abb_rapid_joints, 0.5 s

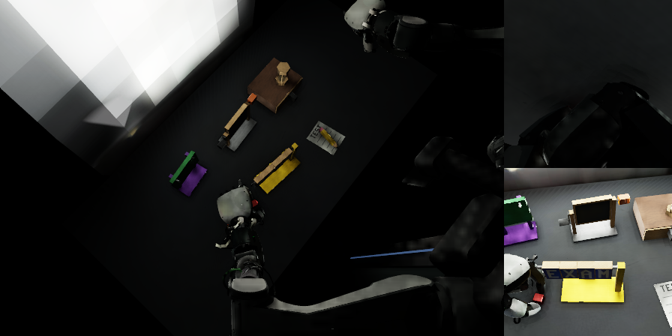R joints 2 -39 45 -61 -65 -13, 410 -369 191, 9 18 -98, 89 -46 0, 30, tips -48 -100 66, -48 -44 71, -30 -74 2, -42 -74 -12, -52 -71 -29. L joints 82 -58 62 -15 -53 48, 358 174 12, -18 -55 -82, 95 -31 0, 23, tips 11 -94 77, 11 -44 78, 18 -73 14, 36 -72 6, 55 -70 -2. Camera 239 317 1011, 19 -21 -96, -76 -65 0
T_ROB_R: MoveAbsJ [2.2,-39.1,45.0,-61.0,-65.5,-13.1], vmax, fine, tool0;
T_ROB_R: g_MoveTo 30.2;
T_ROB_R: Set_thumb [-48.0,-99.8,65.9];
T_ROB_R: Set_index [-48.1,-43.8,70.7];
T_ROB_R: Set_middle [-29.9,-74.4,2.2];
T_ROB_R: Set_ring [-41.6,-73.7,-11.5];
T_ROB_R: Set_little [-52.2,-71.3,-29.4];
T_ROB_L: MoveAbsJ [81.6,-57.8,62.1,-15.3,-52.8,47.8], vmax, fine, tool0;
T_ROB_L: g_MoveTo 23.0;
T_ROB_L: Set_thumb [11.0,-93.8,77.1];
T_ROB_L: Set_index [11.5,-44.1,78.0];
T_ROB_L: Set_middle [18.4,-73.0,14.5];
T_ROB_L: Set_ring [36.4,-72.3,5.6];
T_ROB_L: Set_little [55.3,-70.4,-1.8];

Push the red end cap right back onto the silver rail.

T_ROB_R: g_MoveTo 35.3;
T_ROB_R: Set_thumb [-48.0,-99.3,65.9];
T_ROB_R: Set_index [-48.1,-44.4,70.5];
T_ROB_L: MoveAbsJ [79.8,-51.9,57.5,-15.0,-50.6,47.3], vmax, fine, tool0;
T_ROB_L: g_MoveTo 0.0;
T_ROB_L: Set_thumb [11.4,-91.2,76.3];
T_ROB_L: Set_index [11.7,-46.3,77.3];
